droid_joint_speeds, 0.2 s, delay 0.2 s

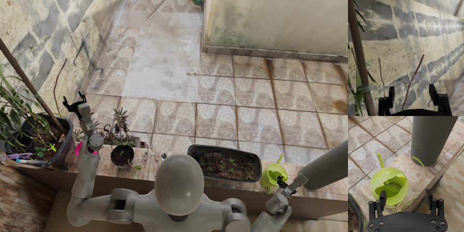R joints -34 10 57 -131 51 58 -21, 238 -598 278, 58 -58 -58, -71 -70 0, 71. L joints 1 53 -25 -124 -44 33 42, 445 544 632, 76 59 28, 64 -75 -15, 63. Camera -141 23 1454, 54 3 -84, 9 -100 2

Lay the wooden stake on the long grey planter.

[0.00, 0.00, 0.01, 0.00, 0.01, 0.01, 0.00, 0.00, 0.03, -0.04, 0.09, 0.38, 0.36, -0.47, 0.13, 0.18]
